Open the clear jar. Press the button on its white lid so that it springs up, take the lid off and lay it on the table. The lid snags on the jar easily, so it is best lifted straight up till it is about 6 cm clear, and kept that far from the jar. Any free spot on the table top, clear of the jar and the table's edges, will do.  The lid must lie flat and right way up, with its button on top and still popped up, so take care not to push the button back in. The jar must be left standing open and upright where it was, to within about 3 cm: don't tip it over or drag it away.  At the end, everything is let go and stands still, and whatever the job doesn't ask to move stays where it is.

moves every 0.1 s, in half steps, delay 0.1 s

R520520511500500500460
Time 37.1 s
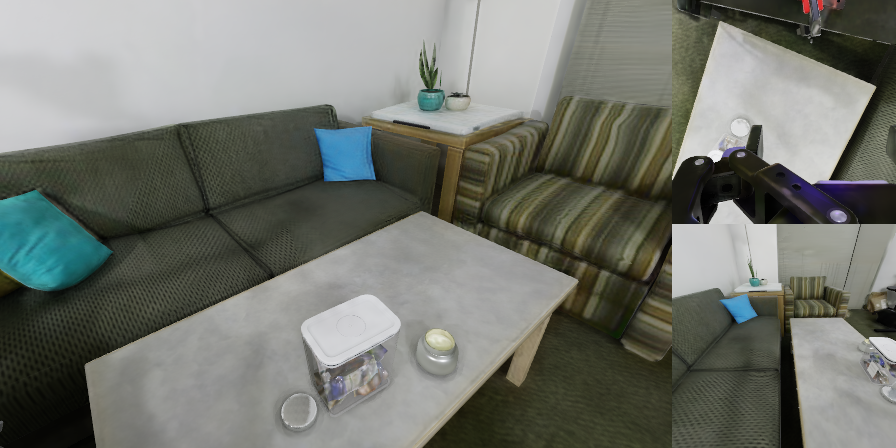C530 R421501313493600495413497550088e369404214

R542538521501500498460
R562556531501500498460
R557550522500500500460
R562554521498498499460
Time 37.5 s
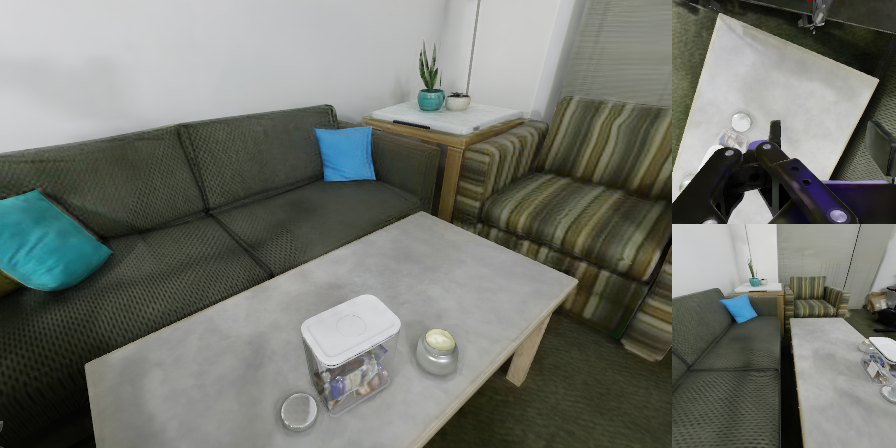C530 R424505316494600497414496550059e371402218

R569554526498498499460
R579556532500498497460
R566544527500498497467
R567548528498498499477
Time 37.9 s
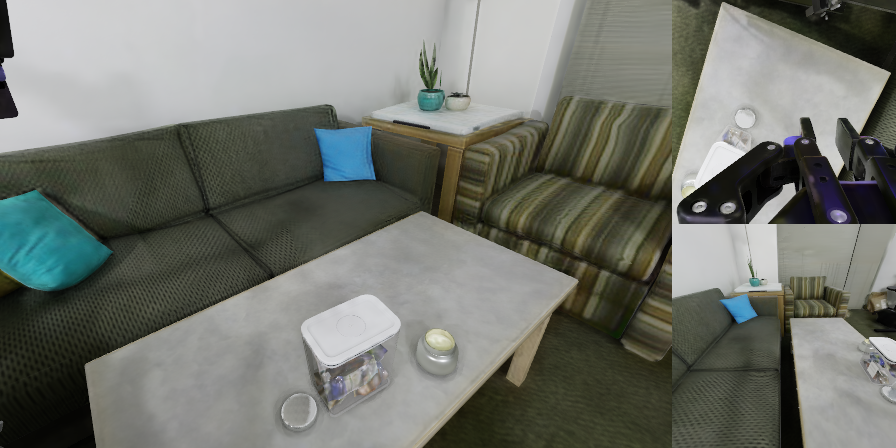C530 R432513319494600497414496551017e378398228

R570552530500498497488
R579558535
R566546527
R567550528
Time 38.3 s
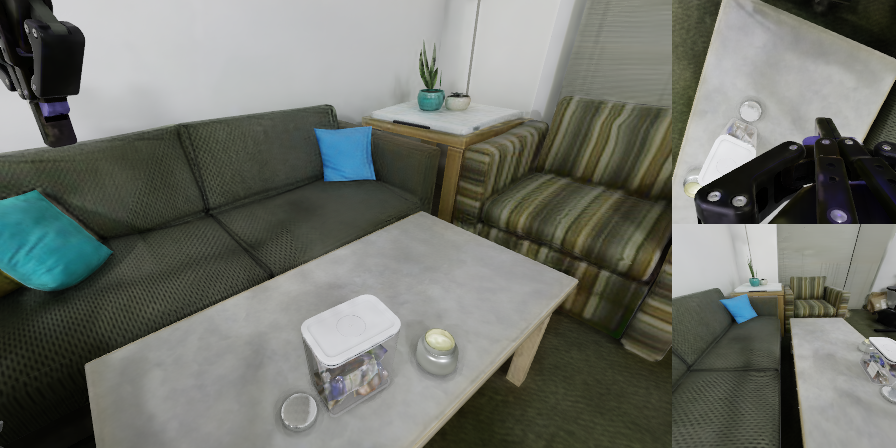C530 R440521323494600497414497551000e385395239

R570552530
R579558532
R565548524
R569552526500496497500
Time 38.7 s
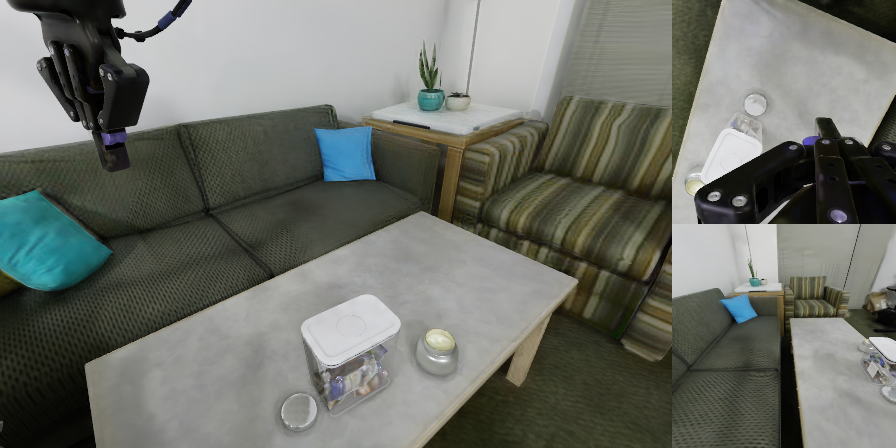C530 R447528327494600497414496551000e393395249

R572556529
R578562534
R564550525
R567554525501498496500
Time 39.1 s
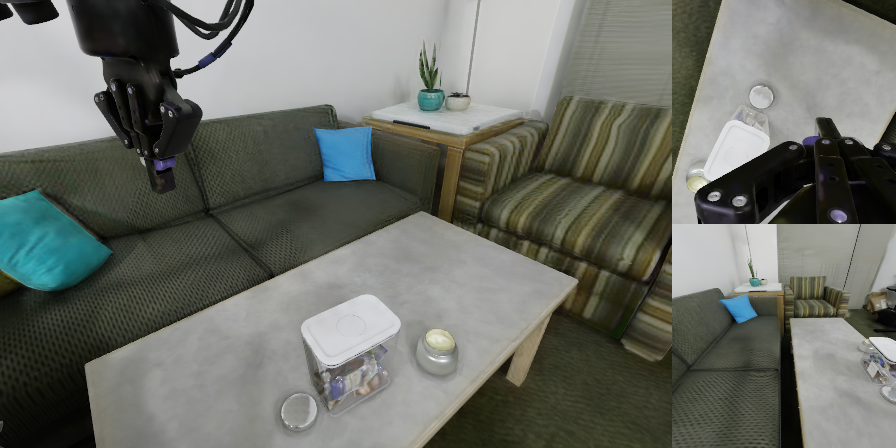C530 R455536331495600497414497551000e401396259

R570558528
R576562532
R563550524
R566554527
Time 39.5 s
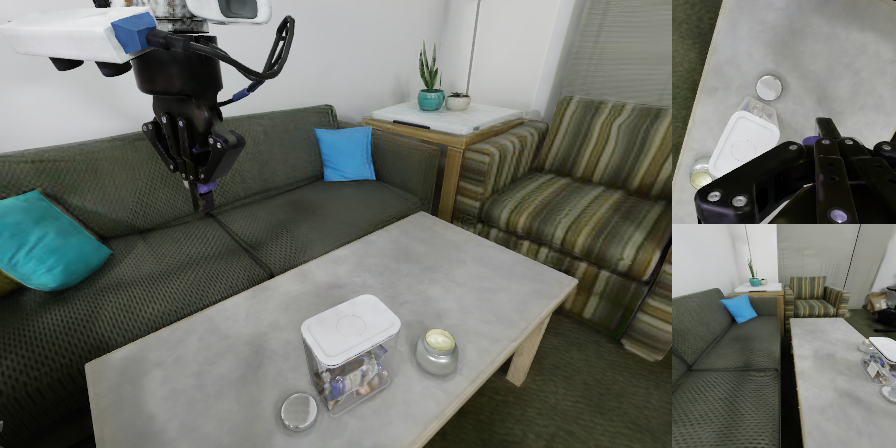C530 R463543334496600498414497551000e409400268

R569558529
R574564533
R561552526502498497500
R562558528
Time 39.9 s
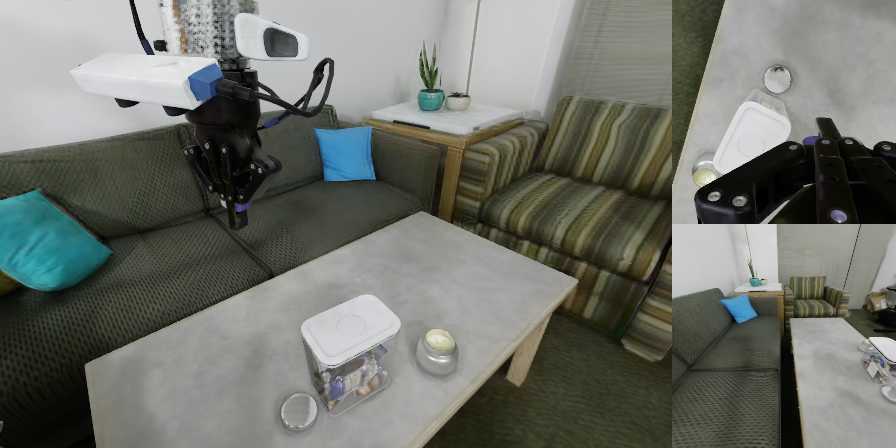C530 R470551338496600497414498551000e416405276

R563562530
R569568532
R557554528
R559558529502498497500
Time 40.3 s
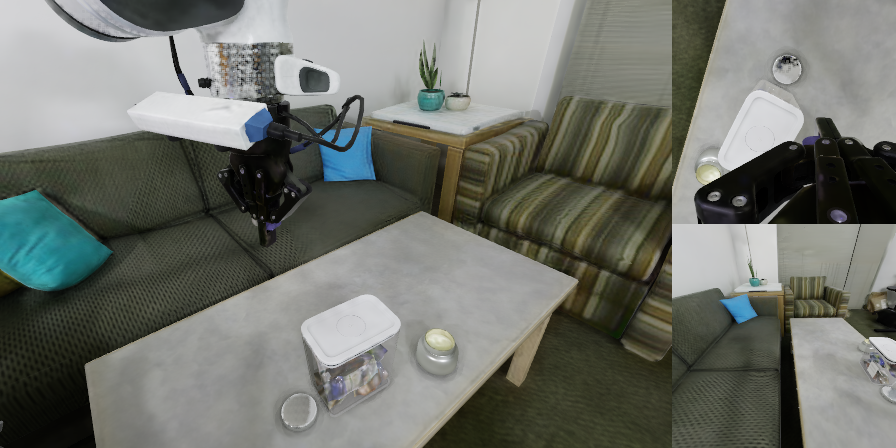C530 R478560341497600497414499550000e423411283

R560562530
R566570532
R556556526
R559562526
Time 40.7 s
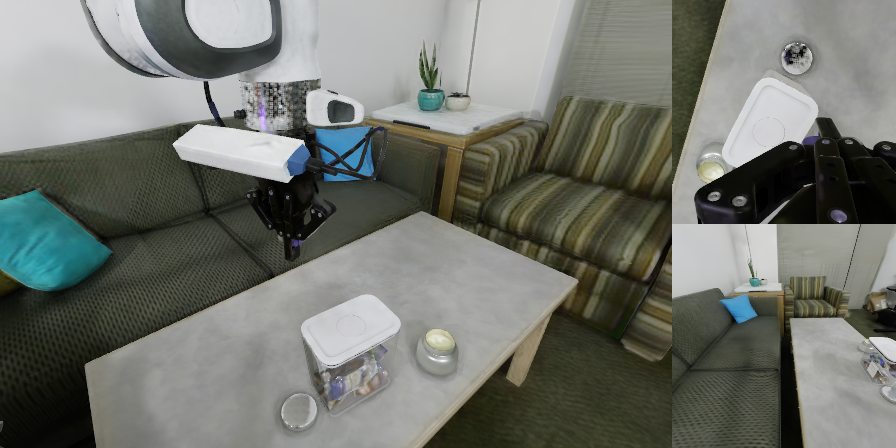C530 R484568345498600497413500550000e429418289

R560566527504500498500
R565574531
R551558525
R550566527
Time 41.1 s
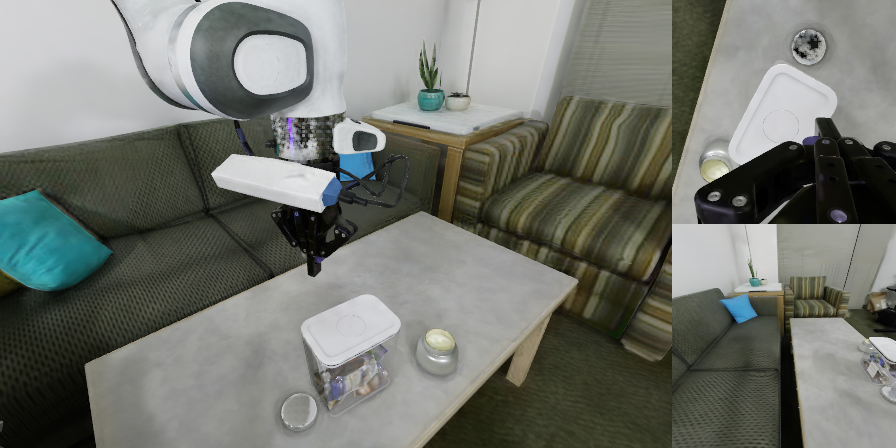C530 R491577347498600497413500550000e435427294

R550570530505500497500
R552574531507500498500
R544564525506498499500
R537560521
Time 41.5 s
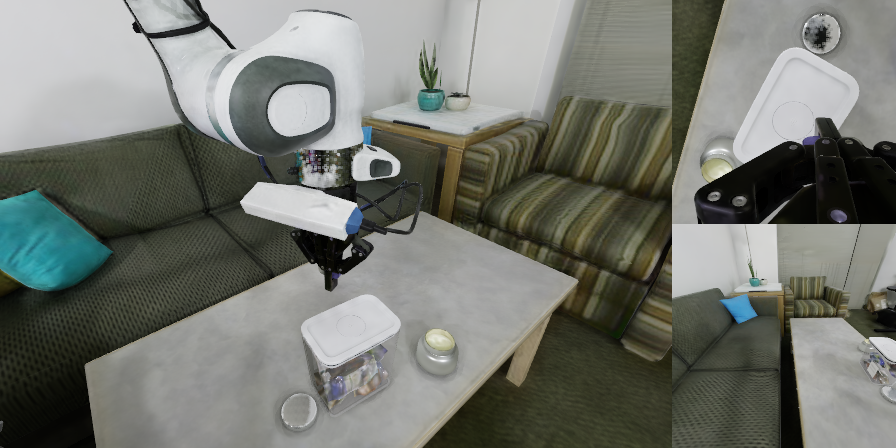C530 R497586350499600497414501550000e439435297

R531554519
R523546519506500499500
R519540518506500499500
R516534515506500499500
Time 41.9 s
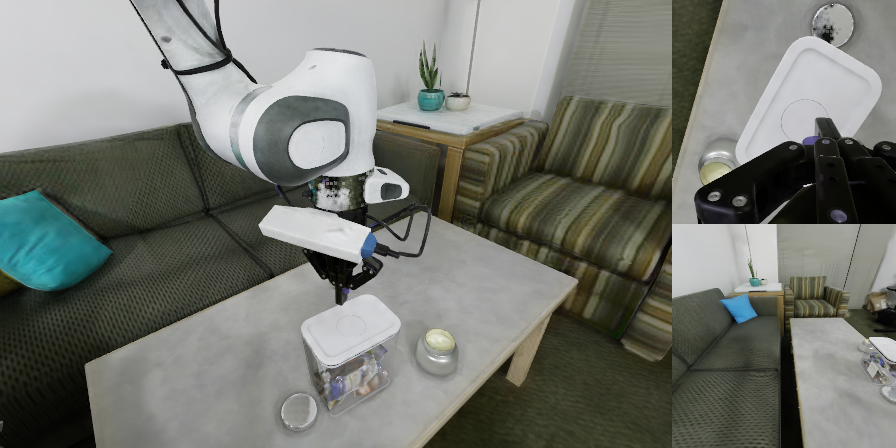C530 R500594351499600497413501550000e443443300

R514528514
R514524514506500499500
R514522511
R513520510
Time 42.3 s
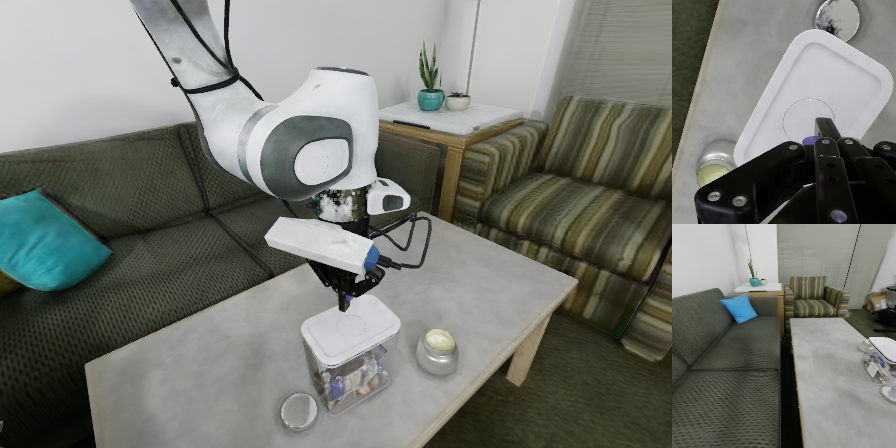C530 R501598352500600497413501550000e444447301

R513520510
R511516509
R509510507
R507506508
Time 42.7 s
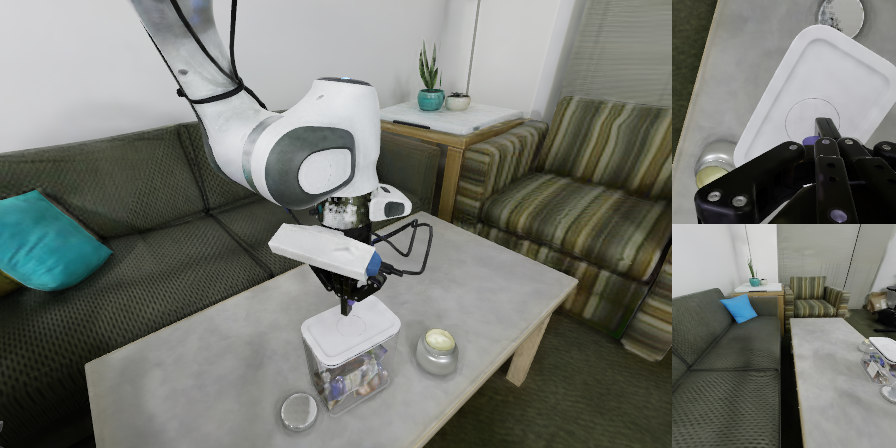C530 R502601353500600497413501550000e444449301

R507502508
R507500508
R505500507
R505500504
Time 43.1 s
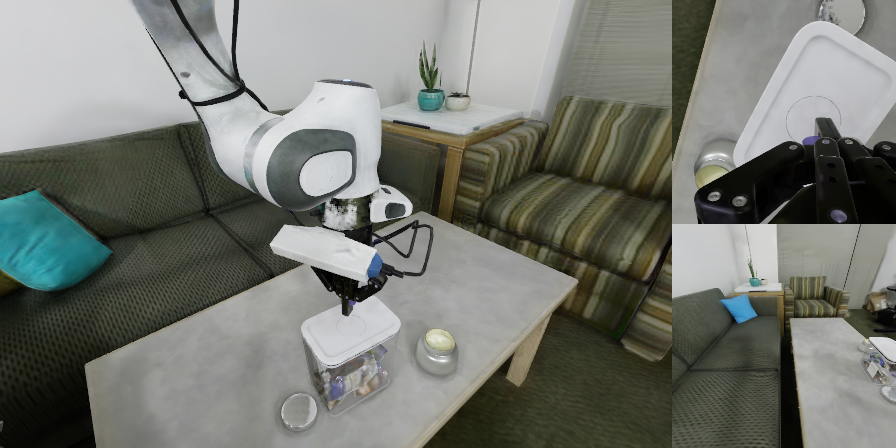C530 R502601353500600498413501550000e445450301

hold
hold
hold
hold
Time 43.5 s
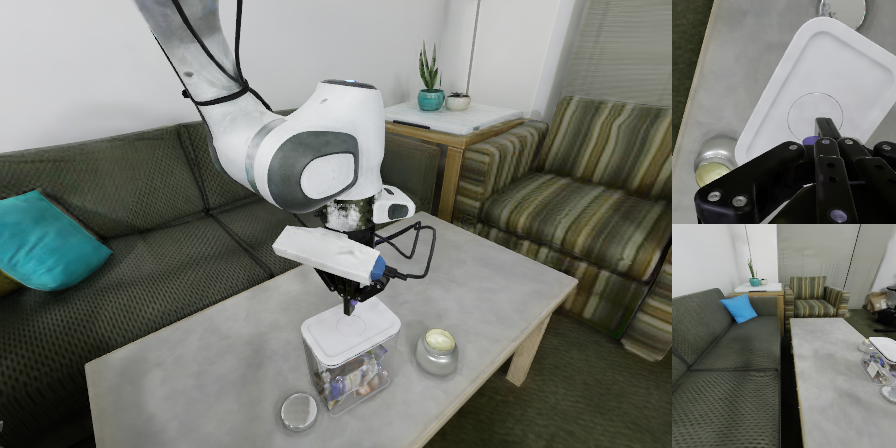C530 R503601353500600500413500550000e445450301

hold
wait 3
R502506501
R503510502
R503514505
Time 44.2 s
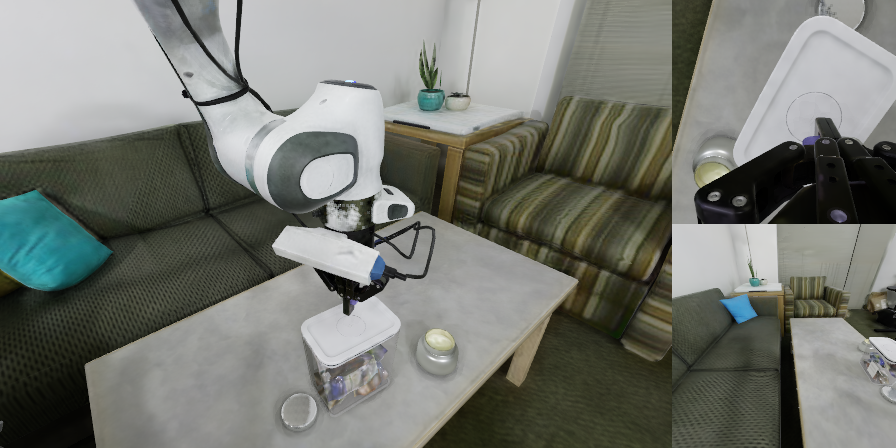C530 R503601354500600500413500550000e446451301

R505516507
R505518507
R505518507
R503518505
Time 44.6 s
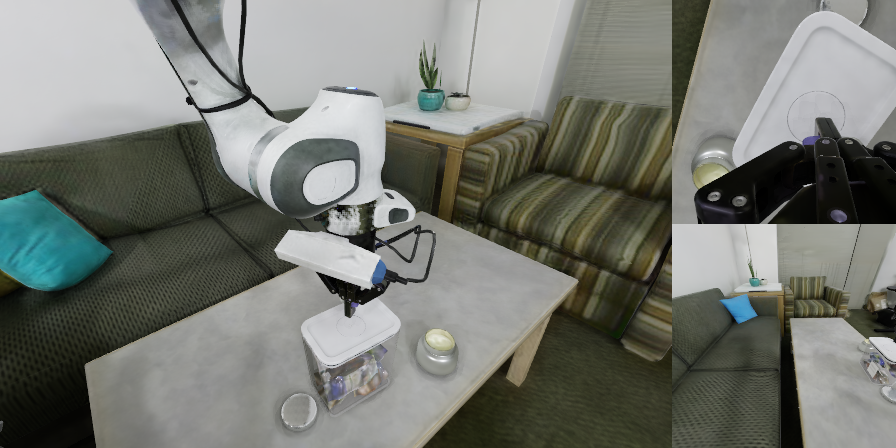C530 R504603354500600500413500550000e446453301

R503518505
R503516505
R503518505
R503518505
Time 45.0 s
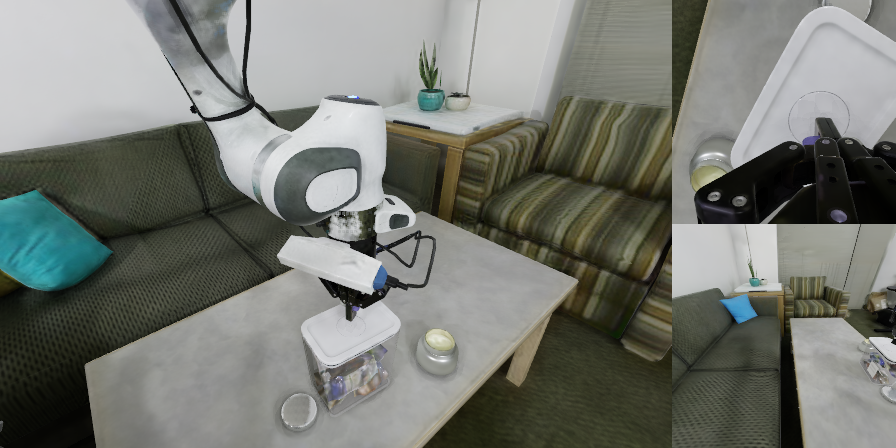C530 R504606355500600500413500550000e447455302

R502518504
R502518504
R502520504
R502516504
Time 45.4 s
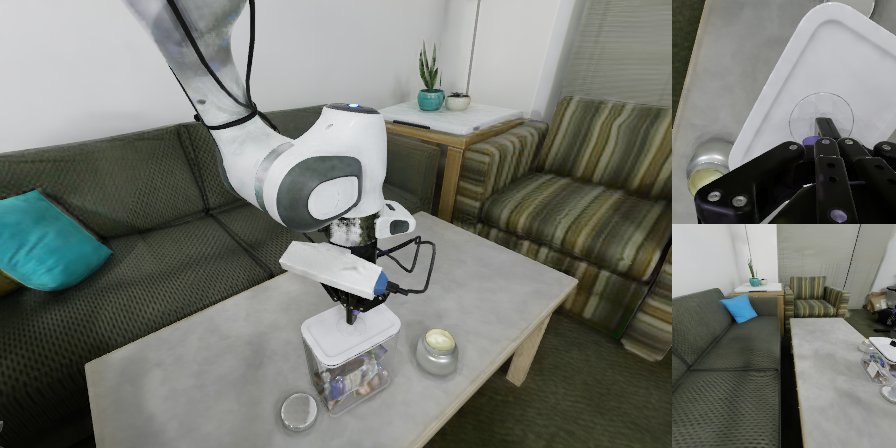C530 R504608355500600500413500550000e447457302

R500518503
R500518503
R500518503
R500518503
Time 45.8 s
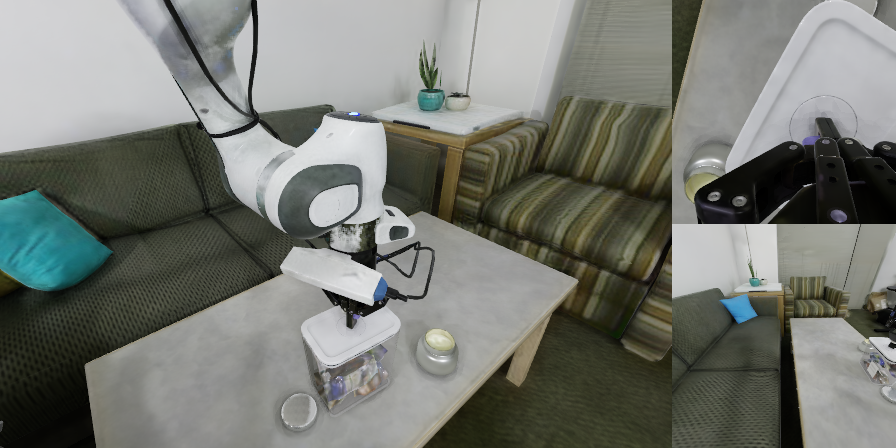C530 R504611355500600500413500550000e447459303

R500518503
R502518501
R502524501
R500500500
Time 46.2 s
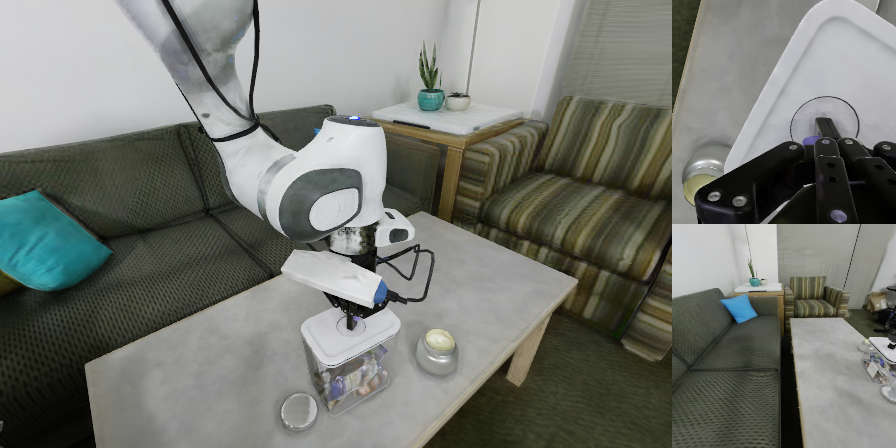C530 R504612355500600500413500550000e447460303

hold
hold
hold
R498498499500500500540
R498496499500500500540
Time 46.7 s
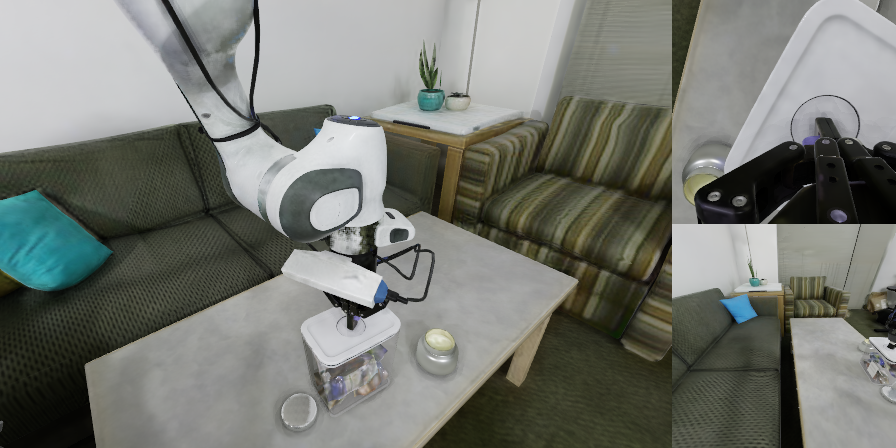C530 R505612355500600500413500550001e447461303

R498496499500500500540
R501498496500500500540
R499498494500500500540
R499498494500500500537
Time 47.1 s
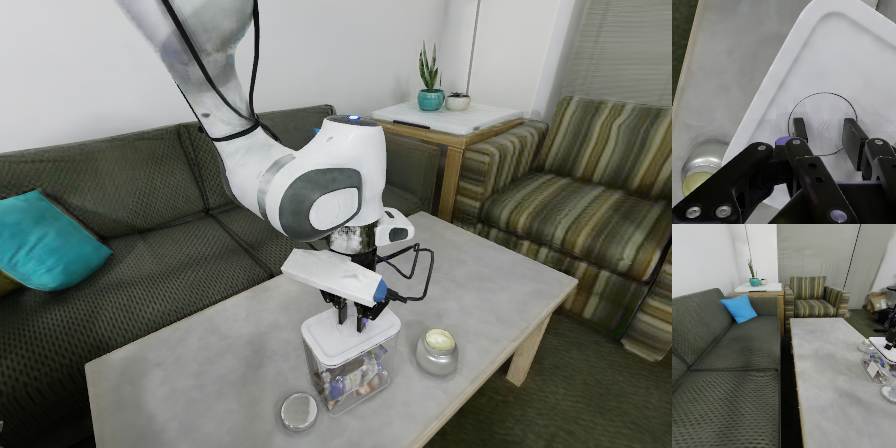C530 R504612356500600500413500550037e447461303

R499498494499500502528
R499498494499500502518
R498498496499500502508
R497498498
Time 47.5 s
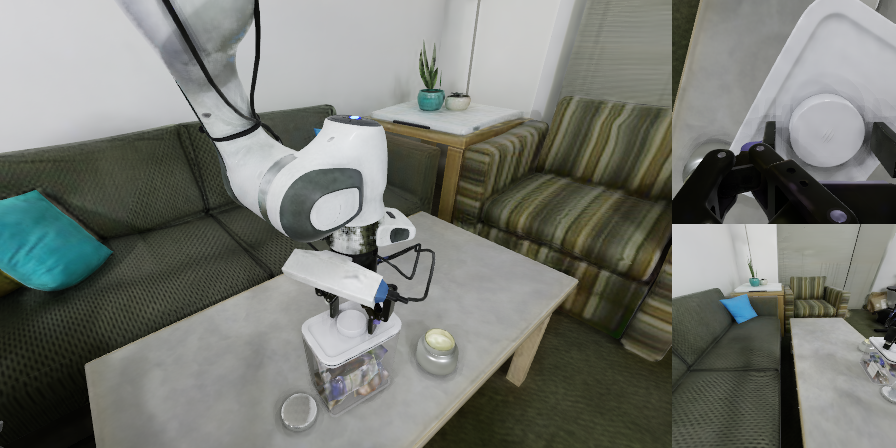C530 R505612356500600500413500550070e448461303

R497498498
R496498499
R496498499
R497498498
R497498498
R497498498
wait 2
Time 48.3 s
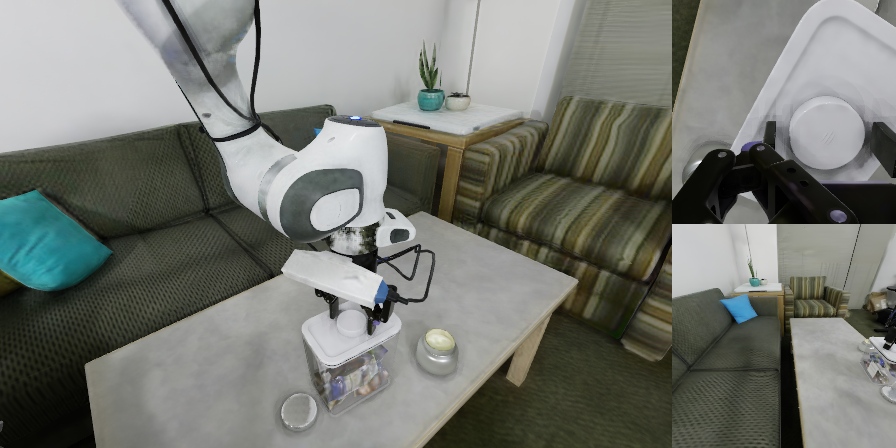C530 R505612355500600500413500550070e448461302

hold
hold
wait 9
R500500500500500500460
R500500500500500500460
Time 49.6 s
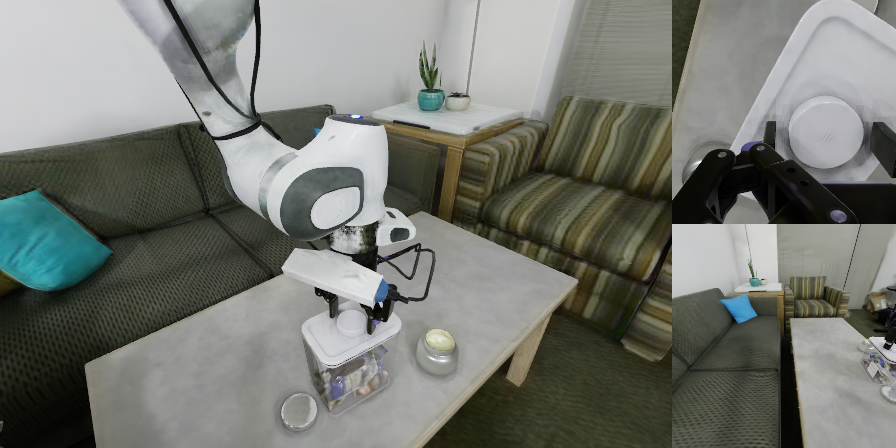C530 R504611355499600500413499550068e448460302

R500500500500500500460
R500500500500500500460
R500500500500500500460
R500500500501500498460
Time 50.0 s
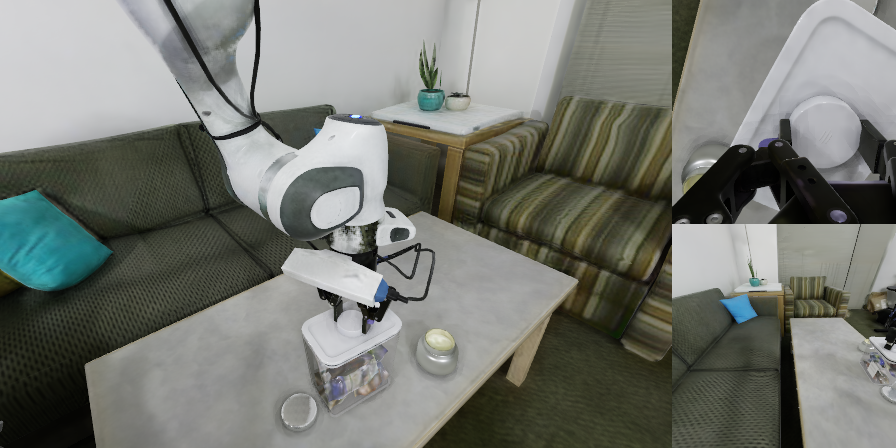C530 R504611355499600500413499550051e448460302

R500500500500500500460
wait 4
R498496499
R498490496
R497482495
R497476495
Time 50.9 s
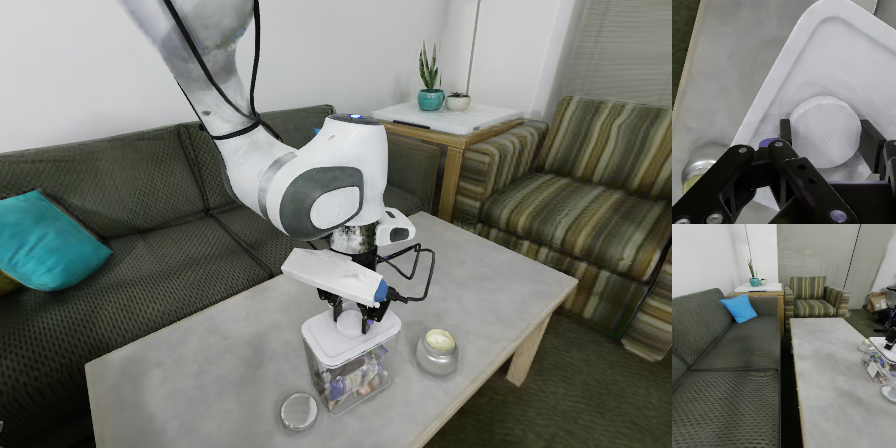C530 R504611355499600500413499550051e448460302

R497462498
R497452498
R498432499
R500414500
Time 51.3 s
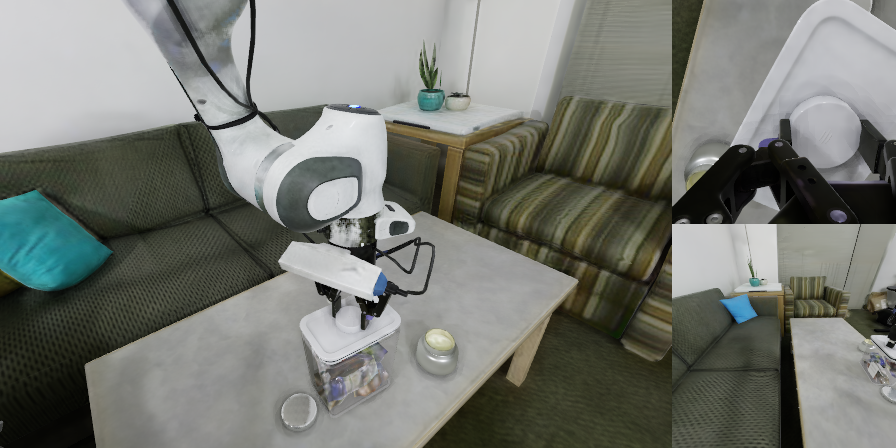C530 R504607355499600500413499550051e447456302

R502394501
R502380501
R501408498
R499440494
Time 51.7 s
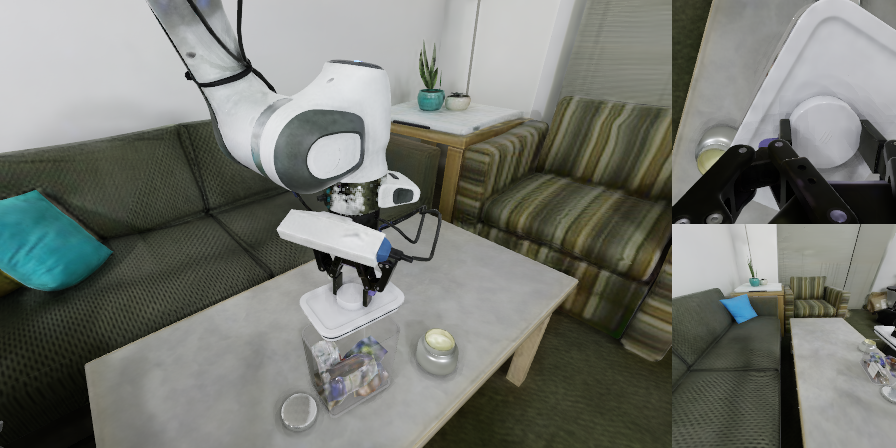C530 R504594356499600501413499550051e445447300

R498474493
R498494493
R501502496
R506500499
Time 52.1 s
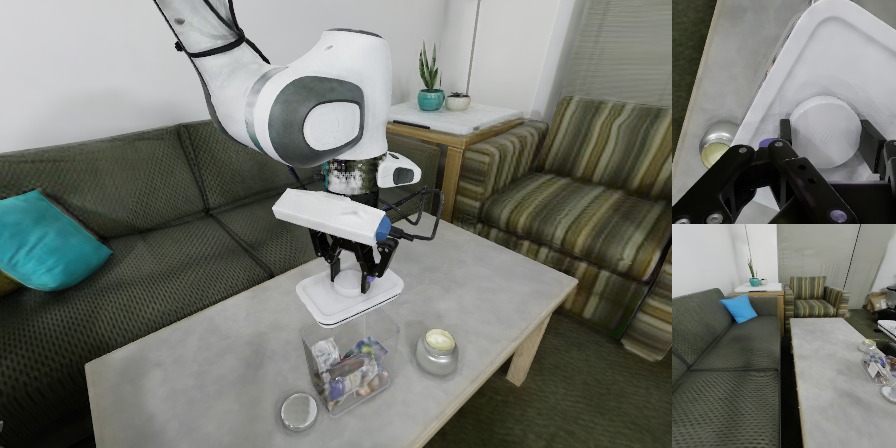C530 R503589355498600500413498550051e443442298

R509498502
R510496503
R510496503
R509498505
R508498503
R505500504
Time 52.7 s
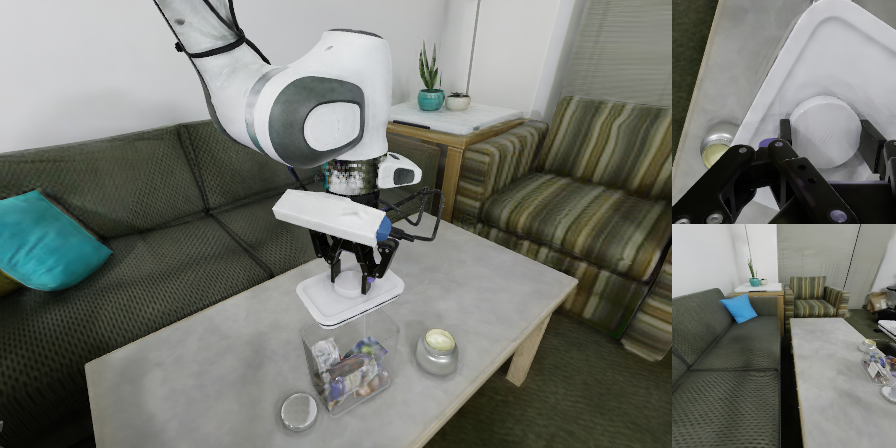C530 R504589355499600500413499550051e443442298

hold
hold
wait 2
R475502519
R451502535
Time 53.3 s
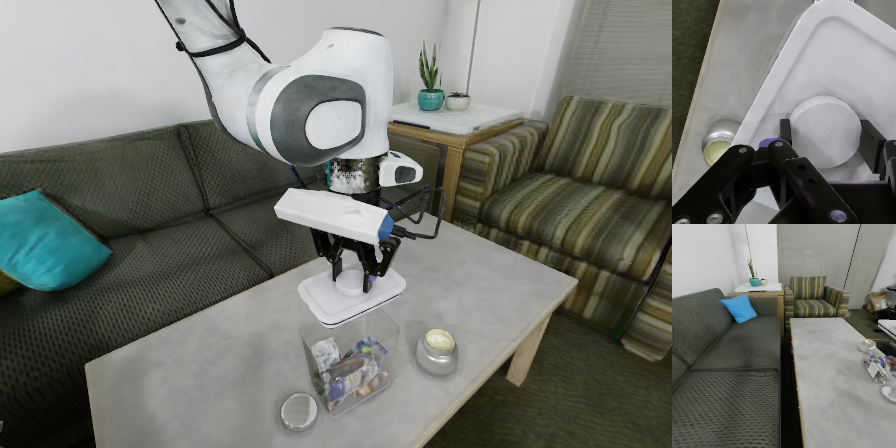C530 R504589356499600500413499549051e443442299

R430502549
R417502557
R414502554
R417502549
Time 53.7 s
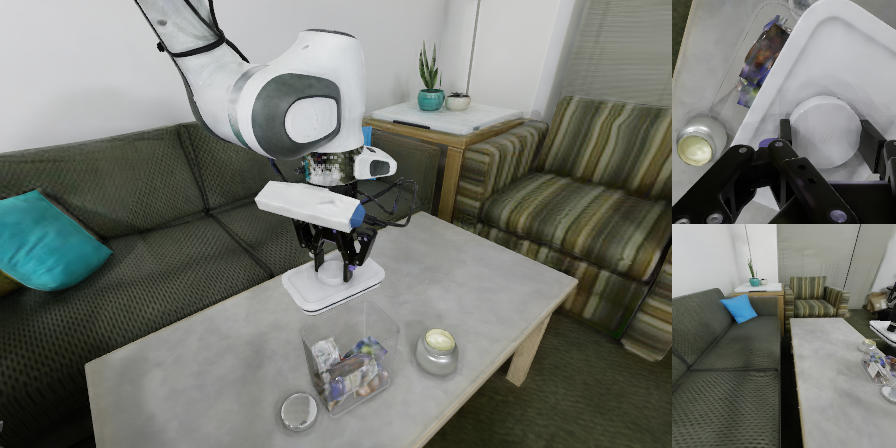C530 R495589364499600500412499548051e439442302

R420500546
R424498544
R426498546
R426504546
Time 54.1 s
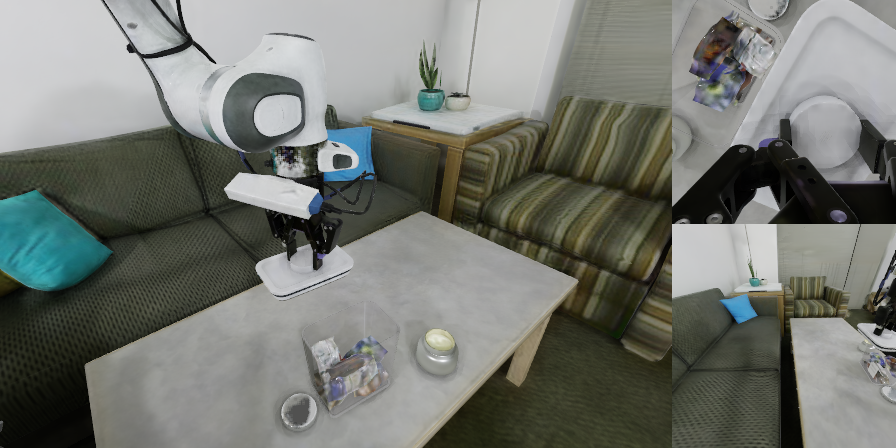C530 R482590372498600499412499548051e433442307

R426510546
R428518545
R439542538
R450566534
